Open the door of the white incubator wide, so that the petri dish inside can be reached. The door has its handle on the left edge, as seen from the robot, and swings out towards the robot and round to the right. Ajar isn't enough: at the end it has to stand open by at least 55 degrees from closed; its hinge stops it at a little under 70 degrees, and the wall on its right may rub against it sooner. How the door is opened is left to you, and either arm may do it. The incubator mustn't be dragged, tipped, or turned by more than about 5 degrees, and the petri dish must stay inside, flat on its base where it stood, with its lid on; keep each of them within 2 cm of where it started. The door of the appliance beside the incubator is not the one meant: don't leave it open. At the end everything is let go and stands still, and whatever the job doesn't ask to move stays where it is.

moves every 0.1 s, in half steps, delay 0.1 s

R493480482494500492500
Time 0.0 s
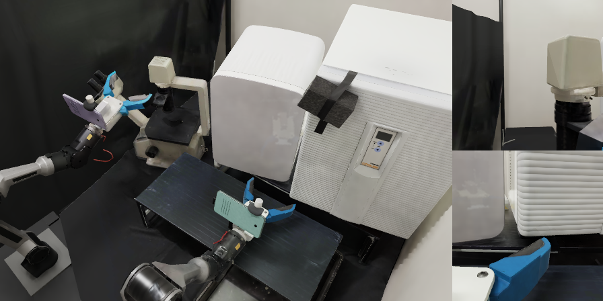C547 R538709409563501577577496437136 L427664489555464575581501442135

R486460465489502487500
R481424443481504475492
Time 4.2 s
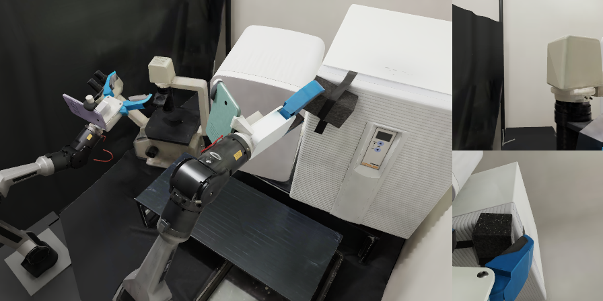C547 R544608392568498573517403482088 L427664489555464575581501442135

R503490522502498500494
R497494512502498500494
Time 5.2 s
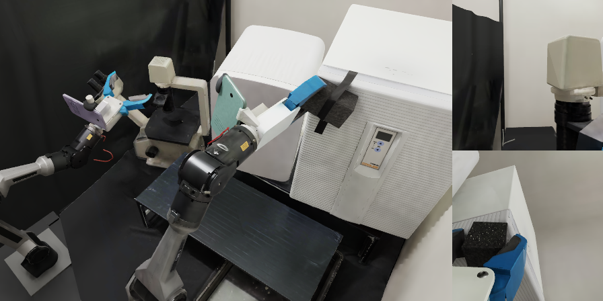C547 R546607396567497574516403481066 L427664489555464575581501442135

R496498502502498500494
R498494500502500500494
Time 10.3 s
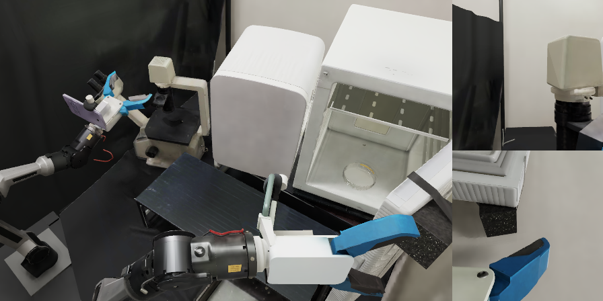C547 R560608306600499508498401513134 L427664489555464575581501442135

R455490482500506494500
R473496489
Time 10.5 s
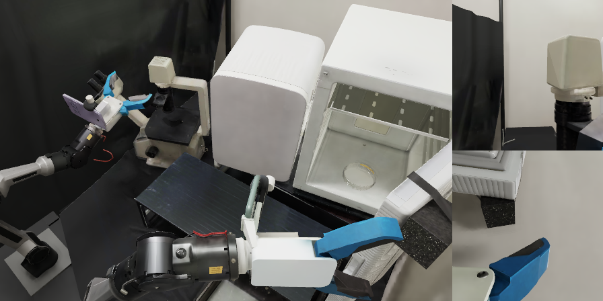C547 R555606304600497506496401513134 L427664489555464575581501442135

R486498495
R492498498
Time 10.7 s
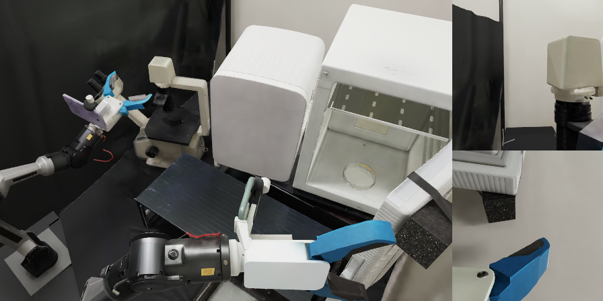C547 R554607303600497505496401514134 L427664489555464575581501442135

R494496500
R492494500
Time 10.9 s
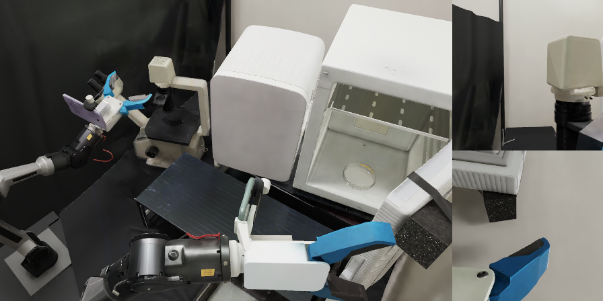C547 R554607303600497505497401514134 L427664489555464575581501442135

R492494500
R492494500
R492494500
R492494500
R492494500
R492492500
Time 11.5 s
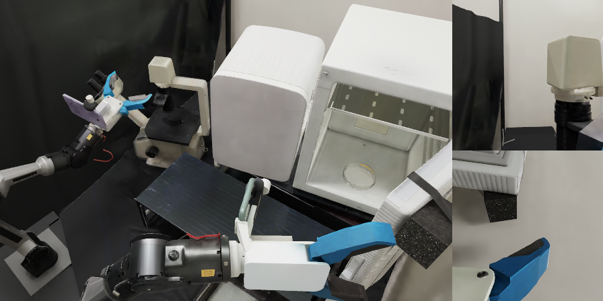C547 R554607303600497505497401514134 L427664489555464576581501442135

R492492500
R492494500
R492494500
R492494500
R492492500
R492492500
R492492500
R492492500
R492492500
R492492502
R492492502
R492492500
R492492500
R492492502
R492492502
R492492500
R492492500
R492492500
R492492500
R492492500
R492492500
R492492500
R492494500
R496496500
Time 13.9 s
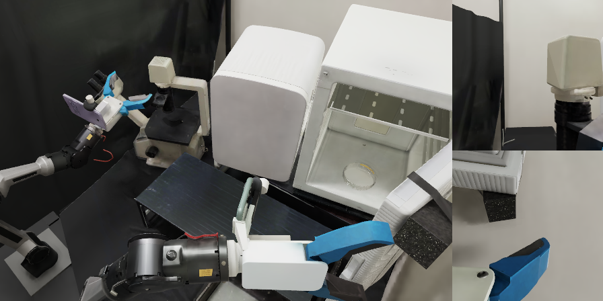C547 R553607303600497505496401514134 L427664489555464576581501442135

done
